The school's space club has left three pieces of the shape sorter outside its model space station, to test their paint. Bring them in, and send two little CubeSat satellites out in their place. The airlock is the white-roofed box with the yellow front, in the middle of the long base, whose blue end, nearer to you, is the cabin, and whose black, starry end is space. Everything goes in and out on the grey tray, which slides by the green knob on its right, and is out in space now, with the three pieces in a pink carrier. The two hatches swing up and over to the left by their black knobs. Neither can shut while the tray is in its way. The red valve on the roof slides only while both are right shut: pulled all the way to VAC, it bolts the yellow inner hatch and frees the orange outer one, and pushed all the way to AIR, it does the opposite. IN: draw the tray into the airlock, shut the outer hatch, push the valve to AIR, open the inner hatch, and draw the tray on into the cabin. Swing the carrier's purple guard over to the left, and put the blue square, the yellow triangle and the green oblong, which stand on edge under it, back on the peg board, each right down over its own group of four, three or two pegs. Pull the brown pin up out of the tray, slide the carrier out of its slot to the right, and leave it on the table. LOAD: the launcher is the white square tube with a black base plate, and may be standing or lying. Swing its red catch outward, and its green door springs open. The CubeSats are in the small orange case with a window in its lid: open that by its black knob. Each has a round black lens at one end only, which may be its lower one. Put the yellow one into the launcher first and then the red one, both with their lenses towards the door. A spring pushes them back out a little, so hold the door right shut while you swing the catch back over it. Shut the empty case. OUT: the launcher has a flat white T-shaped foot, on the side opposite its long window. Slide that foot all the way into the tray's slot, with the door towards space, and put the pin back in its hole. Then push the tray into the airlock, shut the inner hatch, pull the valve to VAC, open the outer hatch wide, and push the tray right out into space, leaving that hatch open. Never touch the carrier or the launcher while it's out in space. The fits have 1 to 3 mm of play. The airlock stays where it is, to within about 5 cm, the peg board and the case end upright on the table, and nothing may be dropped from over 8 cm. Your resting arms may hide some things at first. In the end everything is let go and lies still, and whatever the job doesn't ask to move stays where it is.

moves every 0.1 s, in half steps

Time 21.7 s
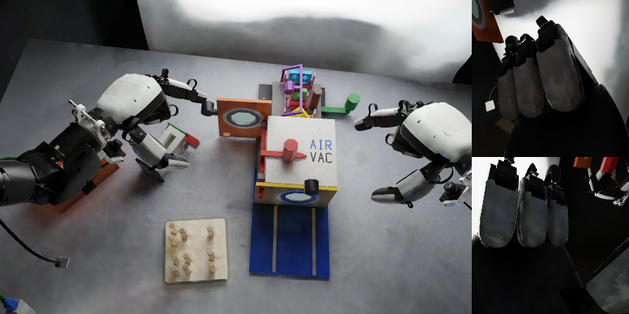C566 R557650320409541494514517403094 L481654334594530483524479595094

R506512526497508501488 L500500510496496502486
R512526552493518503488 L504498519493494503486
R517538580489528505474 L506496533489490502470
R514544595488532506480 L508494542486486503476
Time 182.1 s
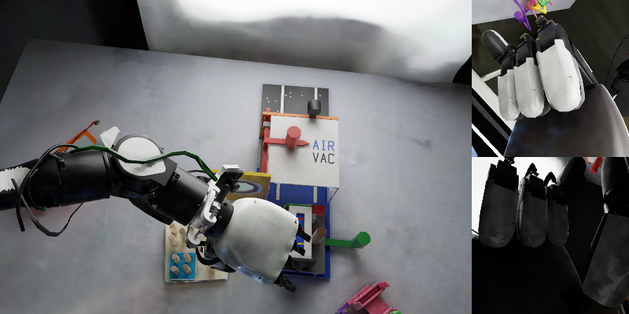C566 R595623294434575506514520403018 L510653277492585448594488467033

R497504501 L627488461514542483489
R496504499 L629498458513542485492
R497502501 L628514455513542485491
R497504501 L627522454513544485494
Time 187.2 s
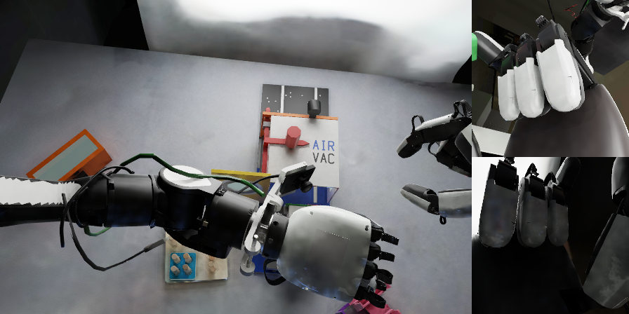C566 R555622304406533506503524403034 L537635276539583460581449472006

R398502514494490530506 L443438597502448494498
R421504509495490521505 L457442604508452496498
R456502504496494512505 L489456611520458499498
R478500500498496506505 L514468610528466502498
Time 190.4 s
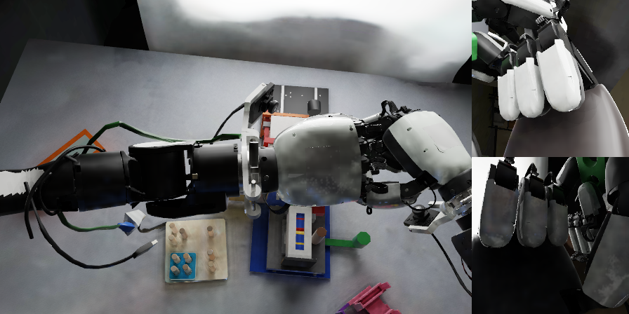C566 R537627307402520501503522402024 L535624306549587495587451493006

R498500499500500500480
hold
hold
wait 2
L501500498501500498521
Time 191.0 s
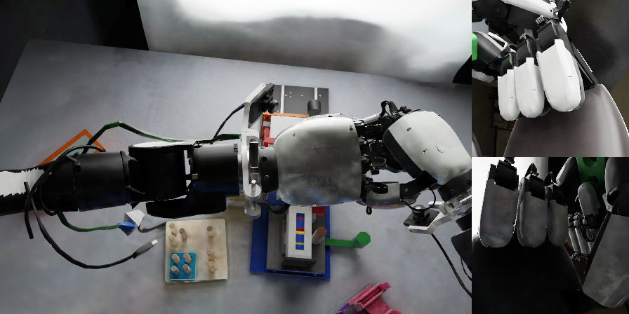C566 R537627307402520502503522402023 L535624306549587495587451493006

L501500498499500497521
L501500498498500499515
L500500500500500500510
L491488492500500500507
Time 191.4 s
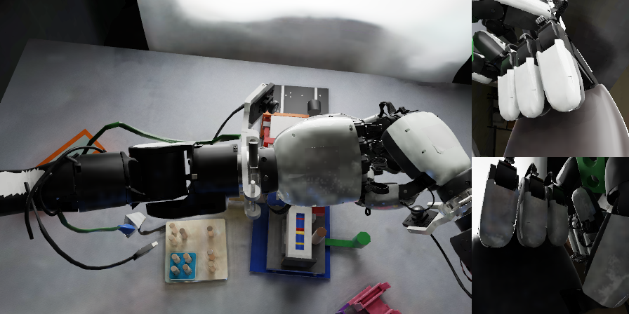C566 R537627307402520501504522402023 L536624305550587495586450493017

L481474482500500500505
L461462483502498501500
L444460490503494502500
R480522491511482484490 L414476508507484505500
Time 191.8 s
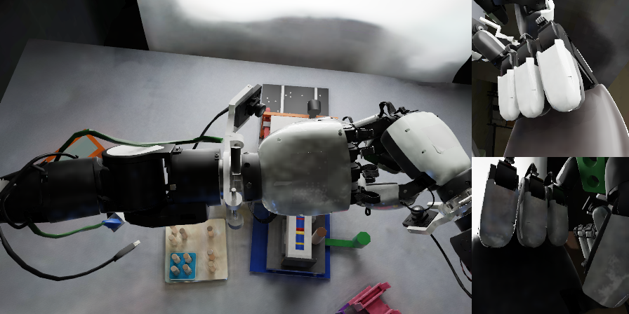C566 R536628306402522499506523403023 L529618301549587495587451493017

R458542480524462468490 L394490524509478508500
R439552475529452464490 L380498529508476510500
R432552475531450466490 L378498532509476511500
R431552477531450466490 L378496532508476510500
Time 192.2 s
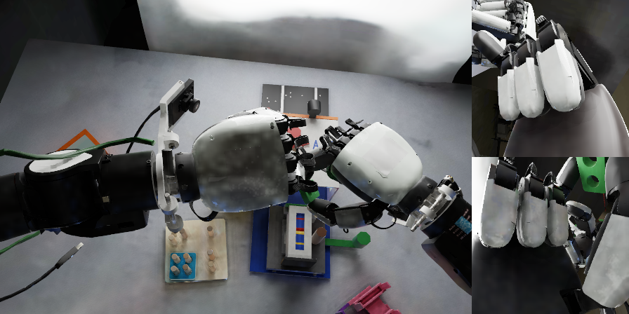C566 R527638301416549477543535417023 L510618305544590504590456502017

R429552475528450466490 L379496531509476508500
R427550476528450466490 L402496525507480507500
R427548476528450466490 L427498518505484506500
R425548475530452467490 L462498510503492502500
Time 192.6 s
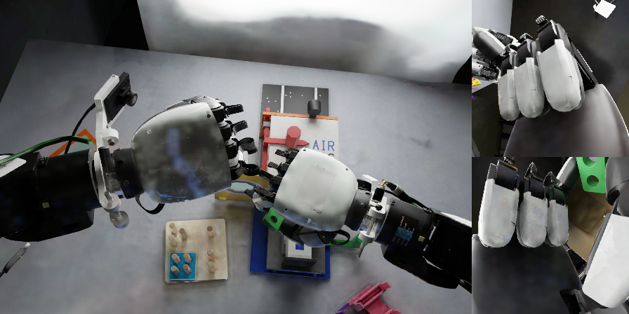C566 R515648295442574465576534445023 L495617309539591512591460510017

R425546475531452466490 L484500501
R422546473529450464490 L493500500
R421544474530450467490 L496500499
R421540474530452470490 L497500501
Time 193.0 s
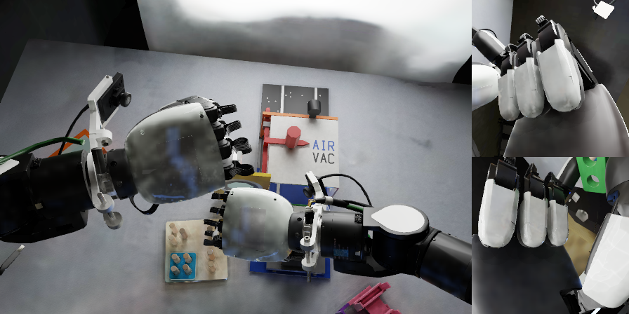C566 R506658291472590468595521476023 L494617309539591513591460510017

R423540474528454471490
R429536475524458475490
R431532477522462479490
R453530484514476487490
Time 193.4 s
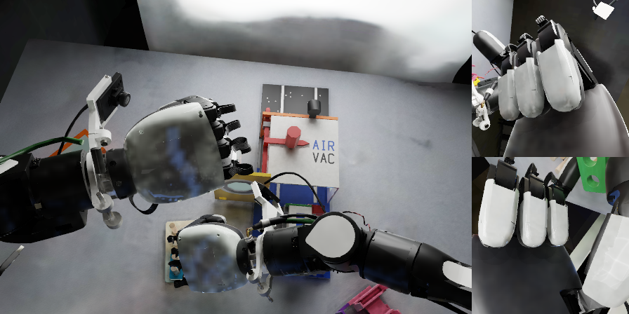C566 R496666286499598480600502505023 L494617309539591513591460510017

R468528490507488497490
R488520496
R500512500
R501504503
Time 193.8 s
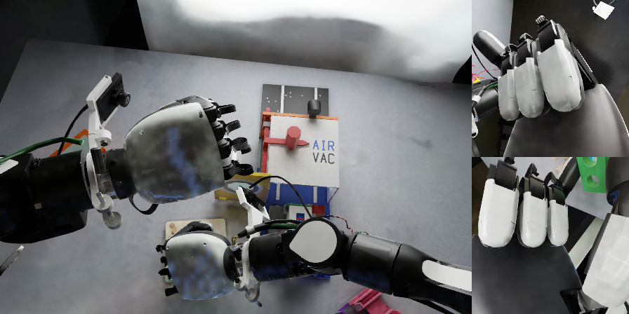C566 R492669285501598483599501510023 L494617309539591513591460510017

hold
hold
R502506501
R503510499499500502490
R503514499
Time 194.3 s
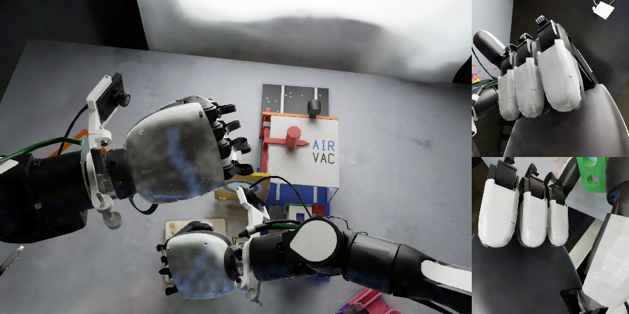C566 R492670285500599483599502510023 L494617309539591513591460510017

R503516499
R502516501
R500514500
R500512500
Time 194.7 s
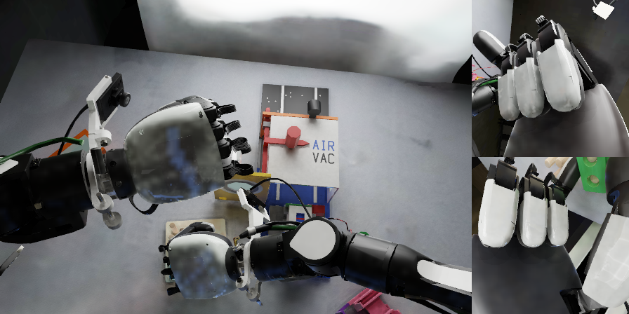C566 R492673285500598483599502510023 L494617309539591513591460510017

R500506500
hold
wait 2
R500500500500502500516 L498514503488490504500
R500500500500502500516 L497528505475480505500
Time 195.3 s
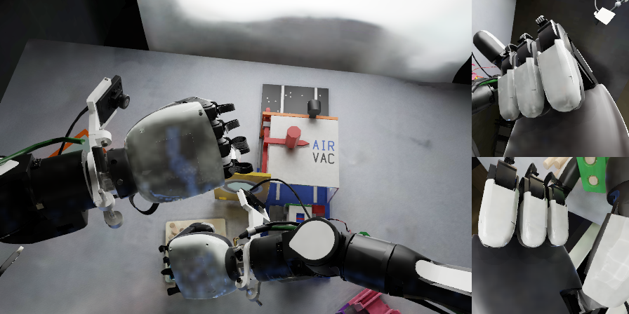C566 R492673285500598482599502510023 L493618309538592510591461514018

R500500500500500500513 L493538510467470506500
R501500498500500500508 L497544505458466505500
R500500500500500500506 L498544503456464504500
R500500500500500500506 L498538503459462503500
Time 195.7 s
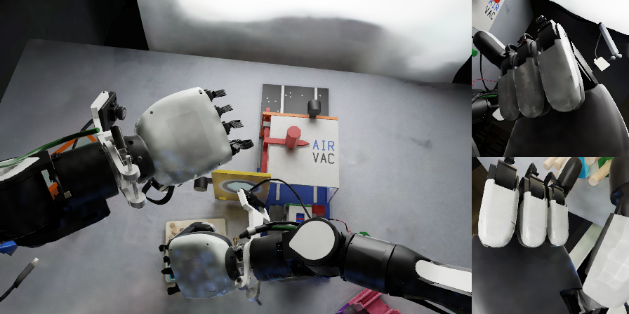C566 R492673286500598482600501510029 L490627310535593491584474548018

R503480492500500500505 L499532502461458500500
R503460485500502500505 L498526503465456498500
R528442478502510501496 L497516508480468501500
R553432476503520502500 L503510502484478499500
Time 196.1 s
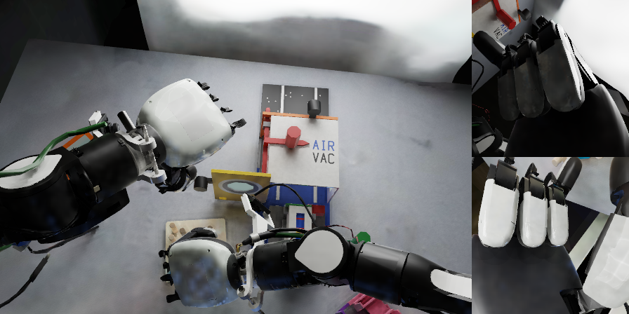C566 R493668282500598481600501508029 L489632311539590481568485572018

R587446470500532500500 L507504500492490497500
R608458468498540499500 L504500501
R611472470499540497500
R608482468496538495500
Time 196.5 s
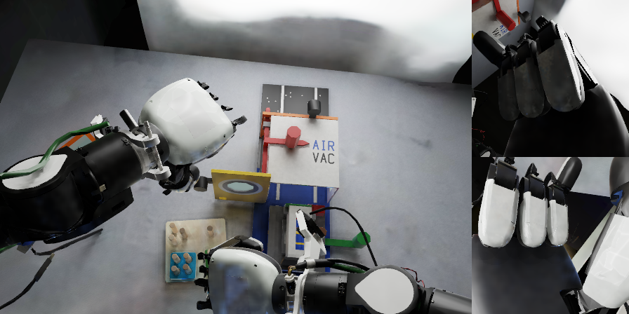C566 R509659275493598482599504484029 L490633310542589480565487575018

R597490470495534494500
R587494473496530495500
R581496471495528497494
R579498467492530497494
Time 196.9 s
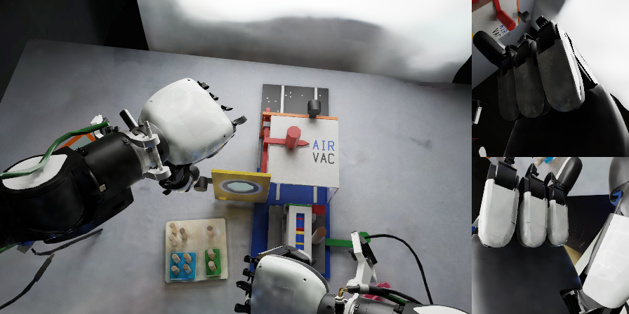C566 R521657272491598482595503468028 L490633310542589480565487575018

R587500463495532497494
R595502458495536497500
R609508451492542497495
R617512450492542497500
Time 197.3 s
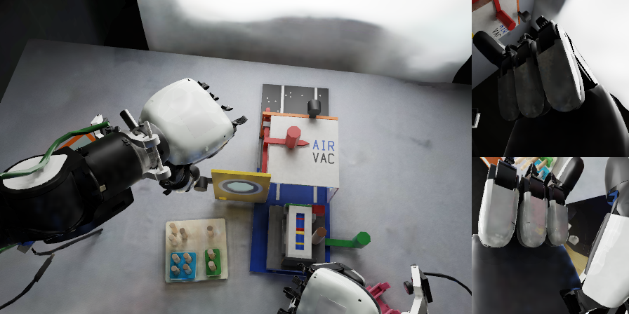C566 R536657265485597483585504448023 L490633310542589480565487575018

R623518452493542495500
R625524453495542494500
R616534449495540494500
R609544449492538494500
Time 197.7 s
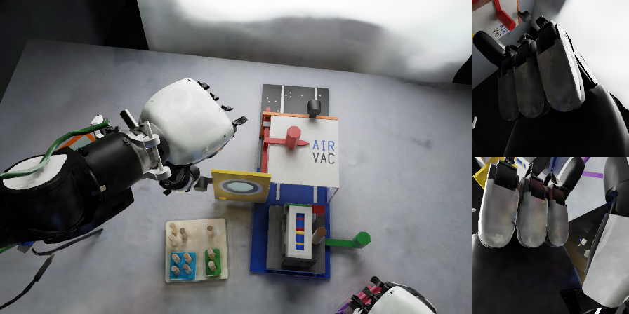C566 R559661257481597486564502424021 L490633310542589480565487575018

R578544454491528499500
R551538465493518500500
R521524480497508501500
R506512492
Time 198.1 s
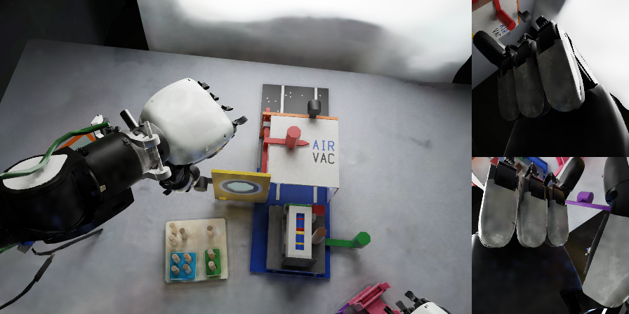C566 R568667252480597485555498417021 L490633310542589480565487575018

R499504497
hold
hold
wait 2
R502516504501500503500
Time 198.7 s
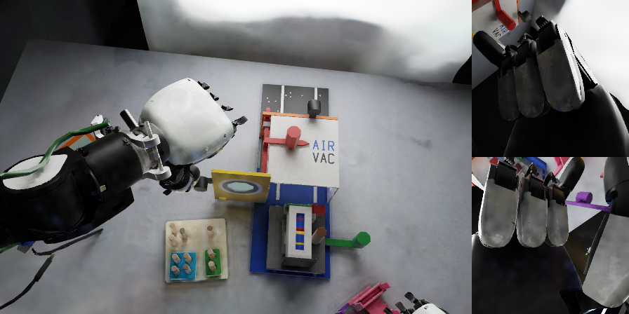C566 R568667252480597485555499417021 L490633310542589480565487575018

R506532509
R505534506
R502528504
R497516501
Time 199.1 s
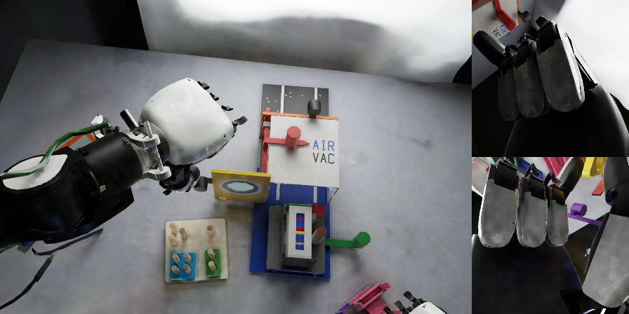C566 R570672253479597485556499417021 L490633310542589480565487575018

R499506502
R497500501502502501481
R499500502502502501481
R499500502499502502490
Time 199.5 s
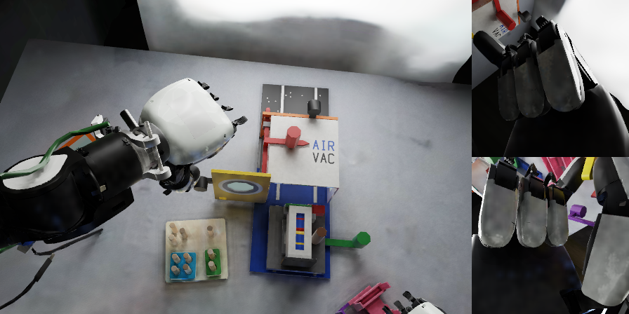C566 R569673253479597486555500416006 L490633310542589480565487575018

hold
hold
hold
R500490500
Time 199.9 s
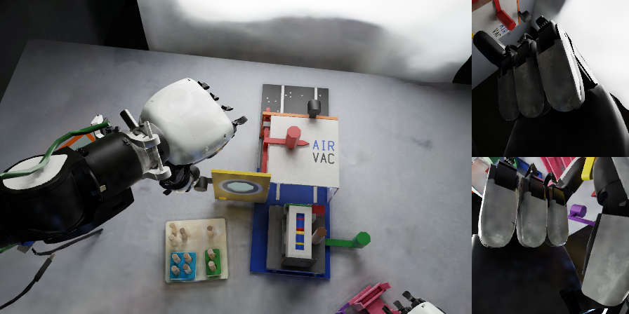C566 R569673253478596485555499416006 L490633310542589480565487575018

R498482499
R500470500
R498460499
R502448501
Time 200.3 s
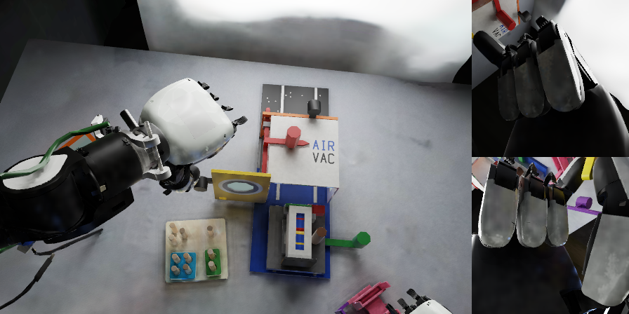C566 R569669253478596485554500416006 L490633310542589480565487575018

R503442502
R505460503
R506480502
R503494499
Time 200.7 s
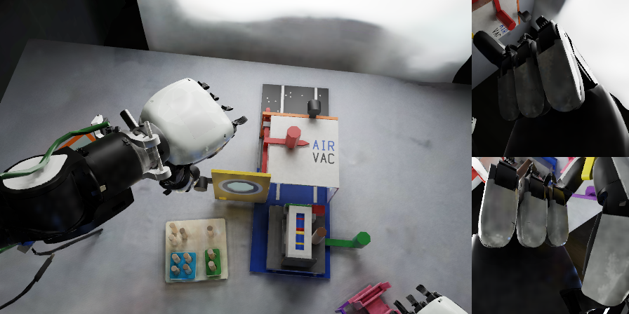C566 R570662254478597486555500416006 L490633310542589480565487575018

hold
hold
hold
R489492512503496507497 L522496493493498495515
R478486524506490512497 L542492485487498491515
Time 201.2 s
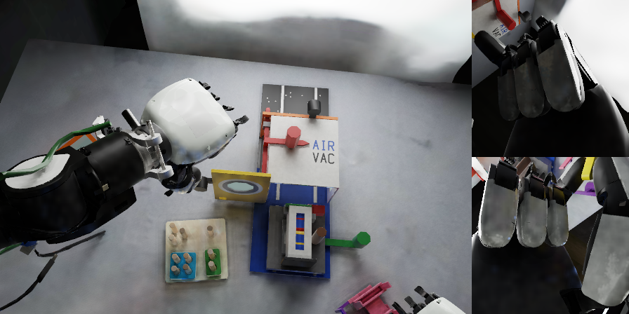C566 R568661253476596485556501417006 L491632310543588478564488576022

R465474547512484521497 L570486473481498485529
R456464564515480527497 L586484467479498481524
R445456579519476533497 L594482466479500481528
R441452588522476535497 L597482465479502481521
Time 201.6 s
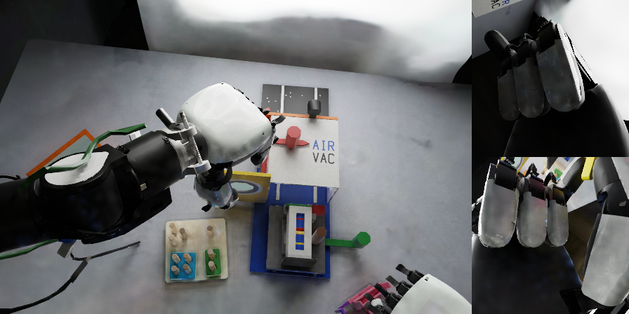C566 R557655263458589486565519427006 L506629304555577467560492580046

R438450593523476538497 L578486471484502484515
R435452594523474540497 L556490478490502490510
R432450594525474541497 L528496491495502497507
R428450594525476541497 L511498498498500499505
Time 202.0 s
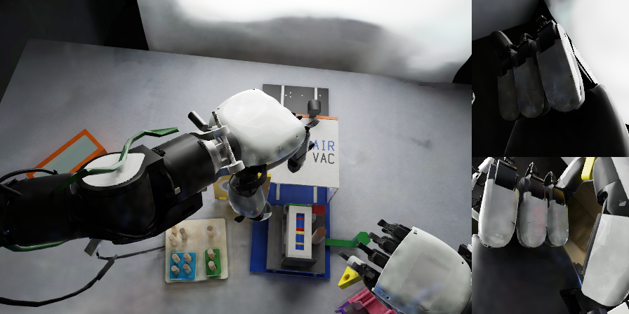C566 R547647275441579486569541440006 L515628300559571462560493580054

R425450591524476543497
R421452589521474544497
R420452588521472544497
R415452587521472544497
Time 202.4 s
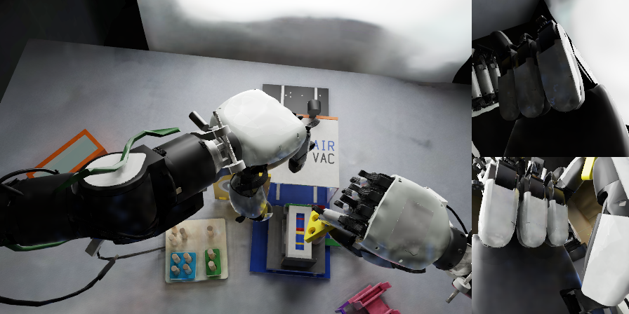C566 R533637292422560482562567459006 L515628300559570461560493580054

R431464569518478534497
R444476549513484526497
R466488525507492515497
R482496512504496505497
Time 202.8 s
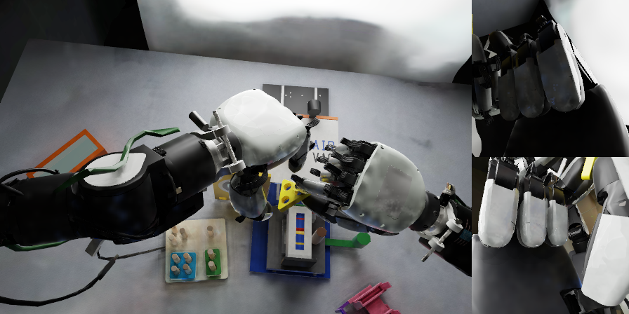C566 R525633300416550478555578469006 L515628300560570461560493580054

R491498503
hold
hold
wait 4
L506512499
